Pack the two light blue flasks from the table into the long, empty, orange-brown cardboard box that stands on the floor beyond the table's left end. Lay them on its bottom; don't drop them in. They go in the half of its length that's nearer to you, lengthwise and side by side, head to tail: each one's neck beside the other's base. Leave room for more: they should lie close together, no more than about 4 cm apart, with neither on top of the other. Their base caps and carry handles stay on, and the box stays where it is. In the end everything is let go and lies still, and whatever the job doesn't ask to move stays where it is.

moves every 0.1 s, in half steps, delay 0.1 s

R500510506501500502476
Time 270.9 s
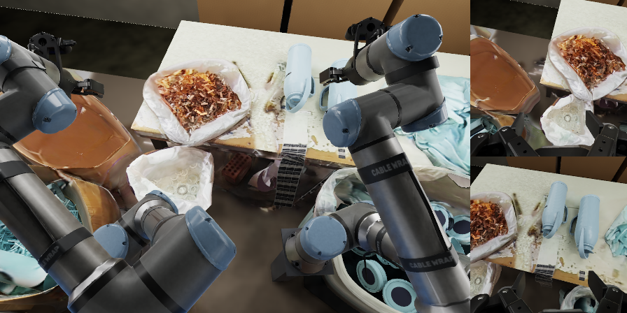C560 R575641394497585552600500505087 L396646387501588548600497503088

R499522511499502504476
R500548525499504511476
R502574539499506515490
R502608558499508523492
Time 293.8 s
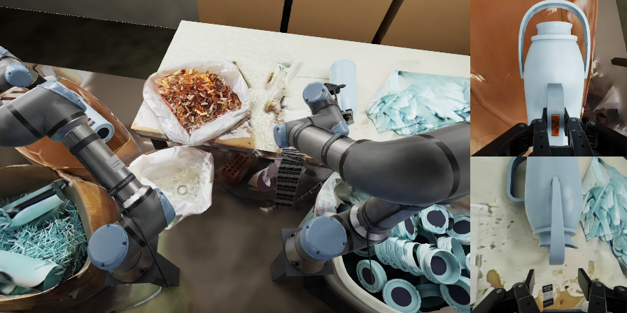C560 R608722417555580522583448482064 L303751464526596508561477576023

L499686496
L501672496
L501646496
L501622496
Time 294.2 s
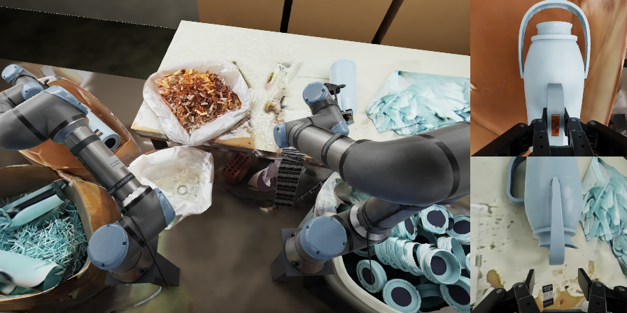C560 R608722417555580522583448482064 L302772464526596508561477576023

L501590496
L501564496
L501540496
L501524496
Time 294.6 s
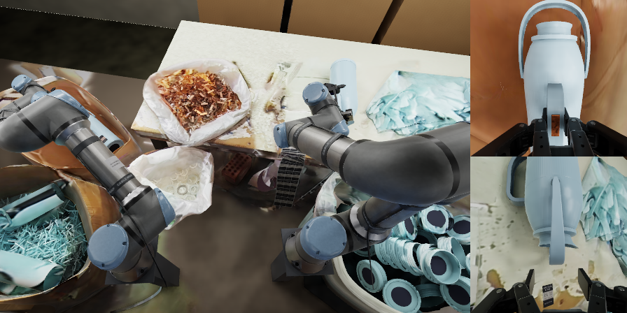C560 R608722417555580522583447482064 L302782464526596508561477576023

L501514496
L501508496
L501506496
L501506496
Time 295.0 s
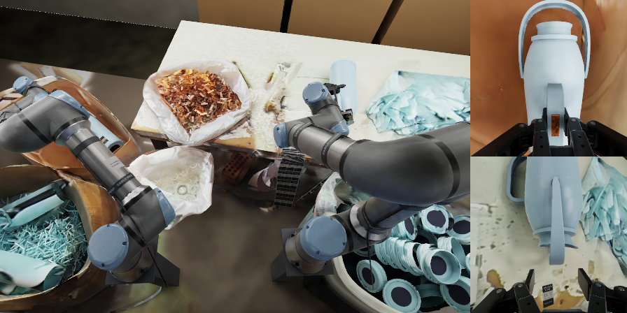C560 R608722417555580522583448482064 L302783463526596508561477576023

L501506496
L501504497
hold
hold
hold
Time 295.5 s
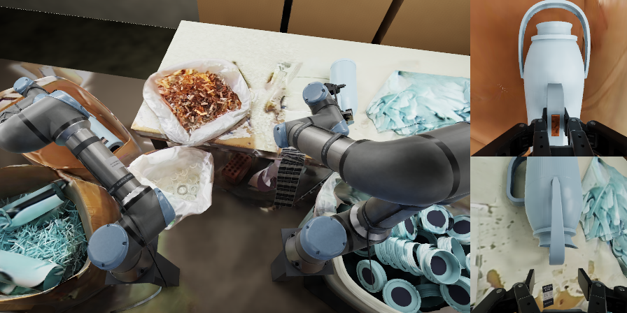C560 R608722417555580522583448482064 L303784463527596507561478576023

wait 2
L498500501
L498502501
L496504501
L495506504
L495504504
L495504504
L494504502
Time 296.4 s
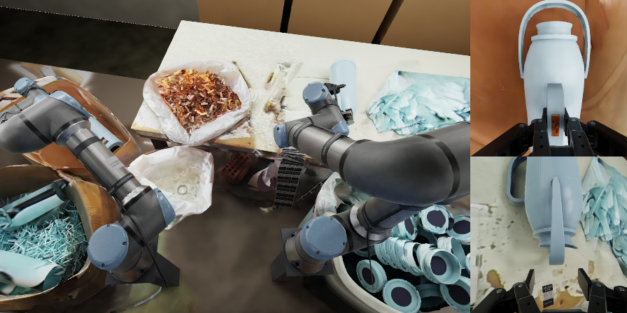C560 R608722417555580522583448482064 L302785463527596507561478576023

L494504502
L494504502
L494504502
L497504503
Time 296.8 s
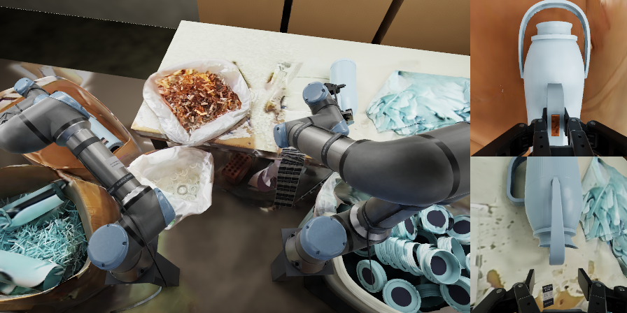C560 R608722417555580522583448482064 L302786463527596507561478576023

L497504503
L497506503
L498506501
L498506501
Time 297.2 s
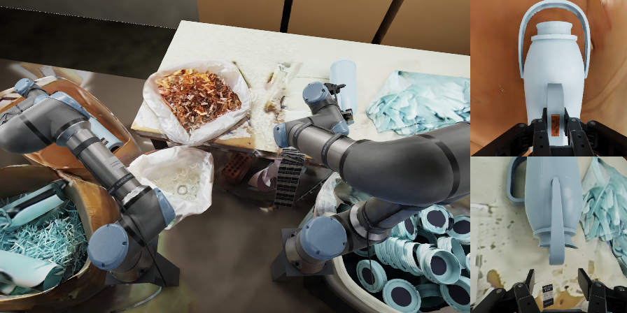C560 R608722417555580522583448482064 L302786463527596507561478576023

L498506501
L498506501
L498508501
L498508501
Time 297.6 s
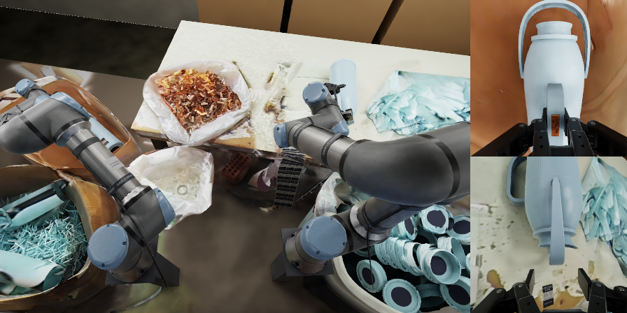C560 R608722417555580522583448482064 L302787463527596507561478576023

L498508501
L498508501
L499508503
L497506503
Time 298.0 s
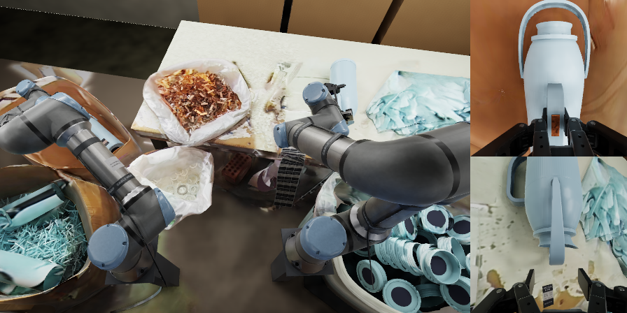C560 R608722417555580522583448482064 L302788463527596507561478576023

L497506503
L497506503
L497506503
L500500500
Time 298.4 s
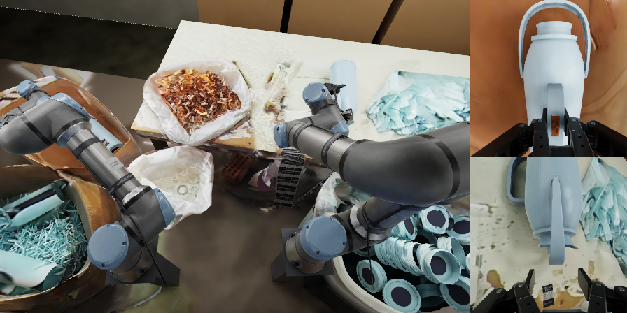C560 R608722417555580522583448482064 L302789464526596507561478576023

hold
L502498499
L501496497
L501494497
L501492497
L500490500
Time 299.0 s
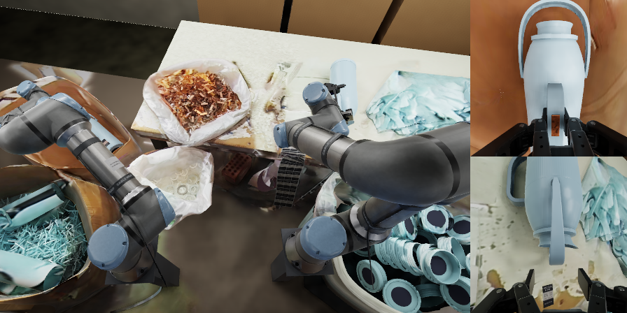C560 R608722417555580522583448482064 L302789463527596507561478576023

L500490500
L498490501
L498490501
L498492501
L498492501
L498492501
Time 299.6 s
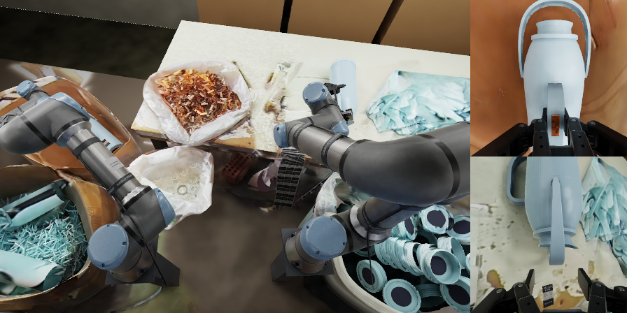C560 R608722417555580522583448482064 L302789463527596507561478576023

L498494501
L498496501
hold
hold
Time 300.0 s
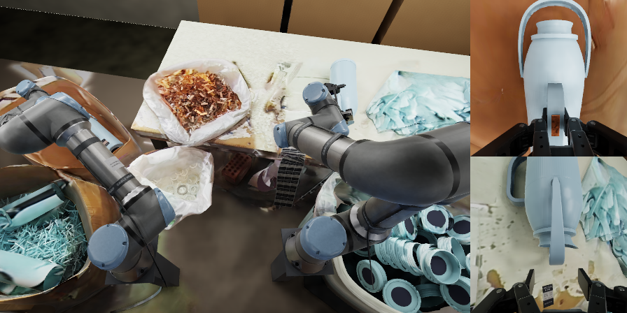C560 R608722417555580522583448482064 L302788463526596507561478576023

hold
hold
R506508500 L500502500500500500540
R513514502499498498500 L500502500500500500540
R527532506 L500502500500500500540
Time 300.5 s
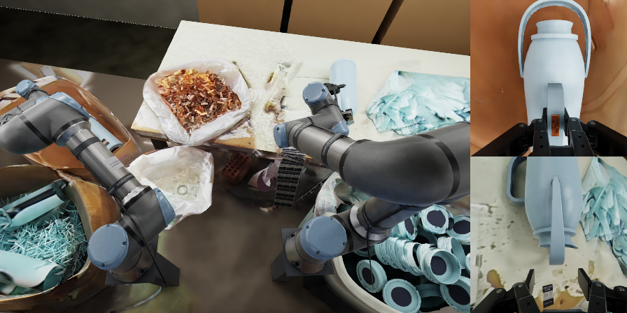C560 R608722417555580522583448482064 L302788463526596507561477576023

R539548508497496497500 L500500500500500500540
R546556510 L497490499499500498534
R549562513 L496478499499500498520
R542552511 L489448497499500498506
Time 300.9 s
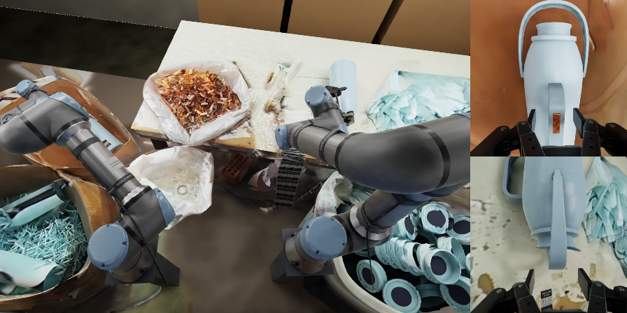C560 R612728418556580522583447484064 L302787463527596507561477576063

R533544510 L482420497
R523528505 L482382497
R514518504 L482354497
R507510502 L487328498
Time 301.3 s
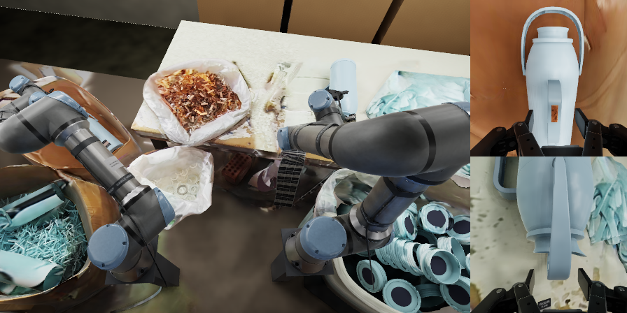C560 R616733420556580522583446484064 L300777463527596507561477576063

R504504501 L491310499
L496306499
L497310499
L499340498
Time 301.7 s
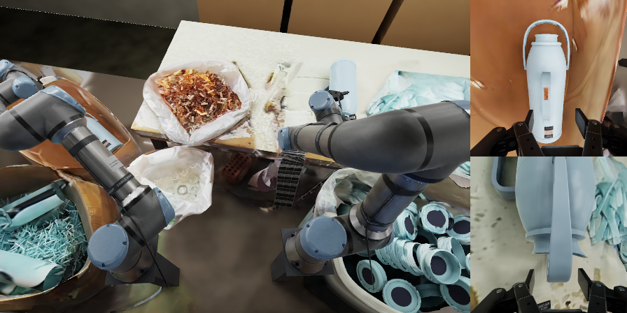C560 R616733420556580522583446484064 L299755462527596507561477576063

L500372500
L500414500
L500446500
L500470500
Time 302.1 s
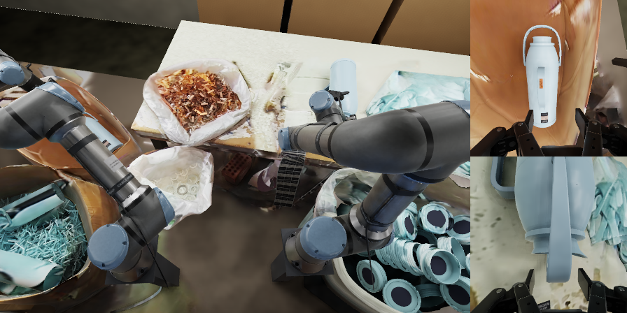C560 R616733420556580522583446484064 L299741462527596507561477576063

L500484500
L500492500
hold
hold
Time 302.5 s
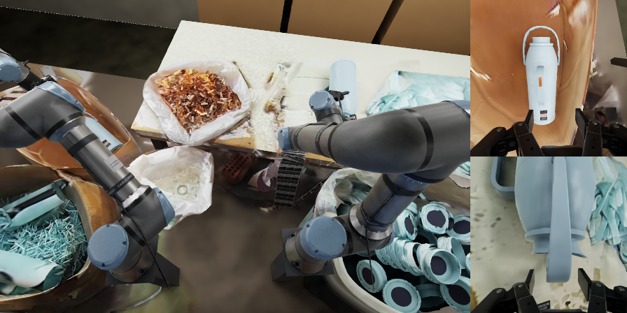C560 R616733420556580522583446484064 L299739462527596507561477576063

hold
L500504500
L500504500
L500504500
L502504499
L502504499
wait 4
R500500500500500500460 L512496498503502501500
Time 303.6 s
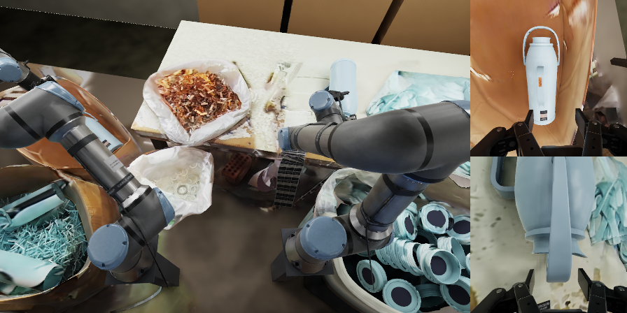C560 R616734420556580522583446484064 L299739462527596507561477576063

R500500500500500500460 L523490494504504501500
R500500500500500500460 L553474489511508503500
L580456486518512504500
R500500500500500500460 L619438478527518506500
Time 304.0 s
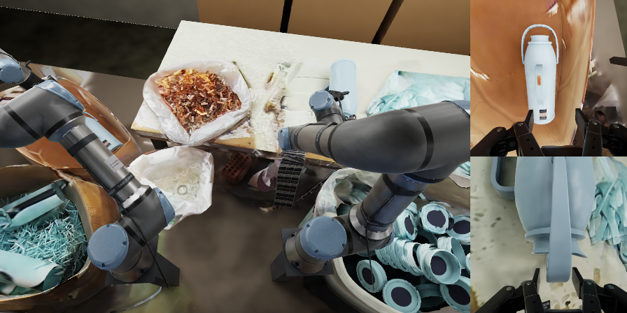C560 R616734420556580522583446484034 L303738461527596509562475574064

R498500501500500500466 L651424471534522506500
R498498501500500500475 L678410464538526506500
R498496501500500500475 L696402461542530507500
R498478501500500500475 L707398457544532506500
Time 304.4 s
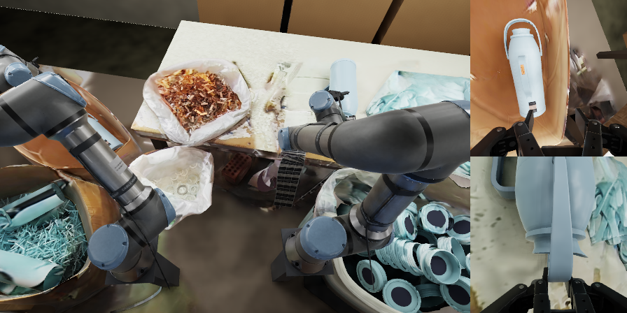C560 R616733419556580522583446484025 L321729458526594520569467564064

R499460503 L713396455545532508500
R495422504498498501490 L715396454547532508500
R491390505 L716396454547532508500
R485352507497494503490 L716398454547532508500
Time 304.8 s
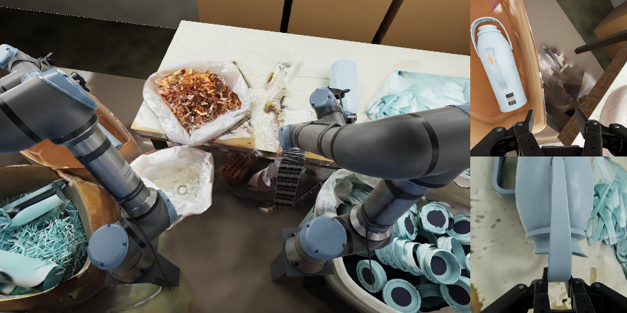C560 R616728420556580522583446485025 L346717453527590534578459548064

R480322509495492504490 L718400453547532508500
R472300511494490506490 L721406454547534508500
R464286512494486508490 L723412454549534507500
R454282515490484509490 L727422453549534507500
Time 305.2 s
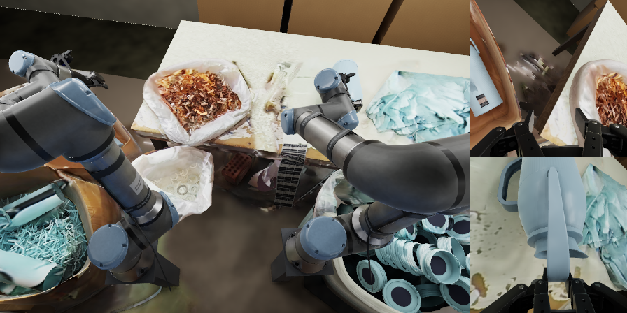C560 R613703421553582522585448490025 L375704447531582548585453525064

R447280518489480512490 L728428450549534509500
R435282521487476513490 L730434449549534509500
R427284522484474516490 L732438449549534509500
R412290527483468518490 L732440449551534508500
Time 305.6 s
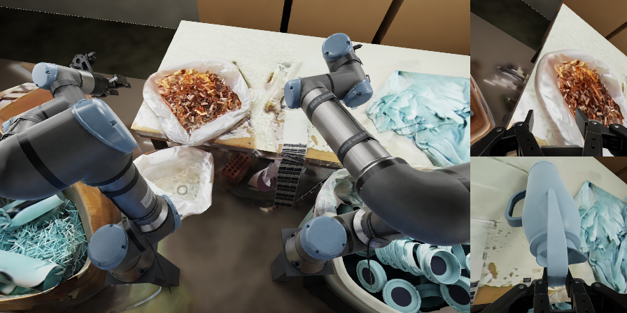C560 R605677424547586522588452500025 L403696441536572560588453503064

R403296530480464521490 L732442449551536506500
R386308538477458525490 L734442448551536506500
R373320542473454528490 L733442446551536506500
R354340548470448531490 L733442446551534506500
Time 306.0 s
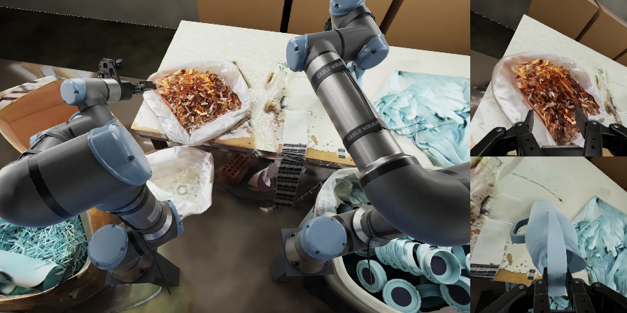C560 R594657428536591521590460516026 L427691436542561567589457484064

R341354555467444534490 L733442446549534507500
R330378558465438535490 L733442446549534507500
R322398561464436537490 L734442444549534507500
R331422556465440535490 L732444444551534506500
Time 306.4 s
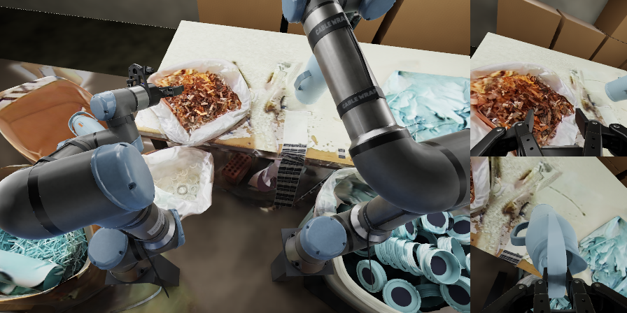C560 R572638435517598513587480546026 L459683430551547572586467461064

R342442552467444534490 L732444444551534506500
R375462541473456528490 L732444444551536506500
R401476533480464521490 L732444444551536506500
R435488521488476515490 L729442447551534506500
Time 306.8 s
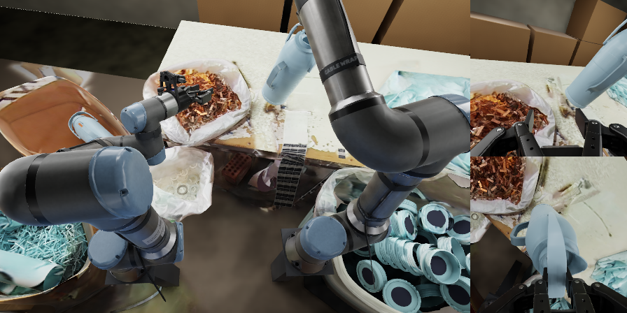C560 R557633440504600503578495562025 L483678424560535572580478445064

R461494515492486509490 L725444449549534507500
R480498509495492504490 L703450452544530506500
R489500506 L682454457539526504500
R495500504 L642464466530520503500
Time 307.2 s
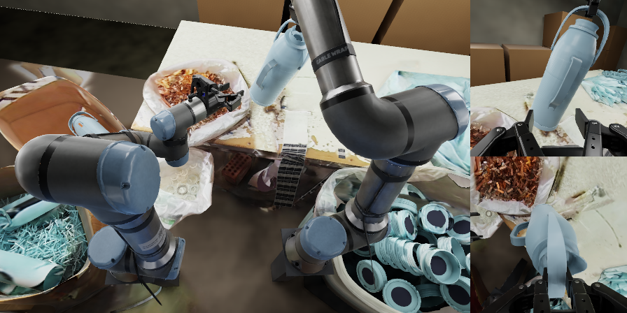C560 R552632442500600500574500567025 L511671418569522569571493430064

L609472474524516503500
L572480482515510501500
L543488490509506501500
L524492496506502500500
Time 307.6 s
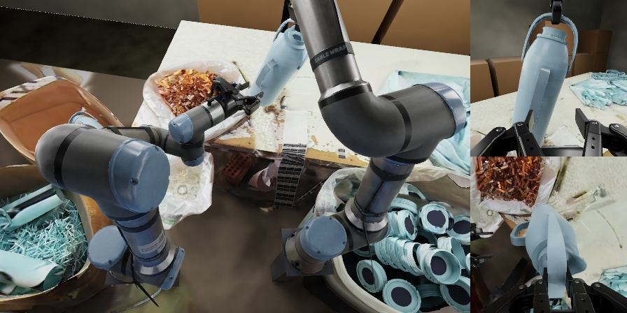C560 R552632442500600500574500567025 L521669415573518566568499426064

L510494499
L504496501
L503496501
hold
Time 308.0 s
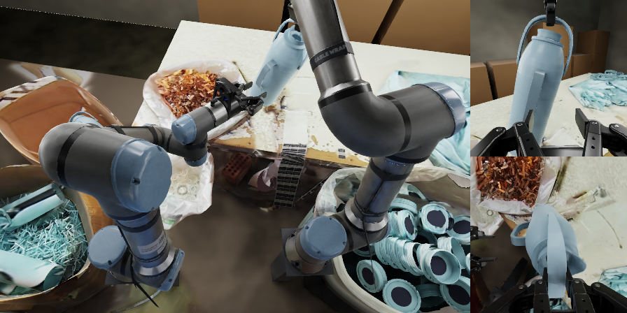C560 R552632442500600500574500567025 L523668415573517567568500426064

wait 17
L501498510502500506500
L502496518506500511500
L504494545513496521500
L507490567523494530500
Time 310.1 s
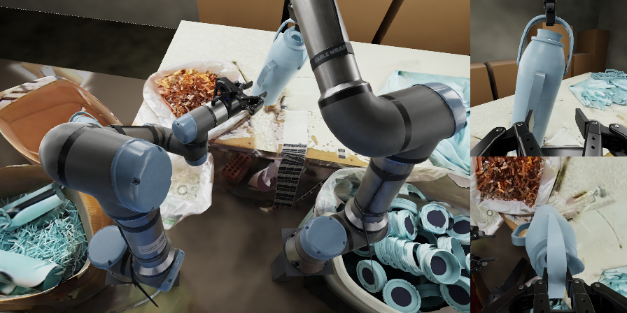C560 R552632442500600500574500567025 L523668417572518567568503426064

L515492584526494534500
L522496592526494535500
L530502585520494527500
L535506575513496521500
